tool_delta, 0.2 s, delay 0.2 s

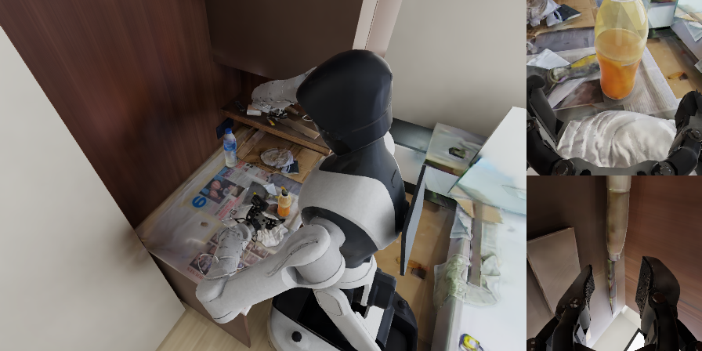R 118 804 1165, 45 63 64, 37 -78 51, 43. L 49 1016 709, 68 17 71, 72 0 -70, 117. Camera 1099, 0 74 67, 100 0 0

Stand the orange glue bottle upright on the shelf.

R500500500500500500500 L507504542500500500501
